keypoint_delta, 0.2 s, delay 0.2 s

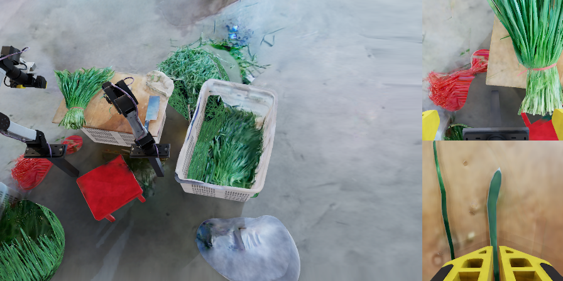R -480 1318 915, 9 88 47, 99 -1 -16, 4. L -884 1081 857, 0 97 24, 100 0 -1, 93. Camera 1333, 0 89 46, 100 0 0

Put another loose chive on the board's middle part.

R493494503507493512498493513 L500500500505500500496500500
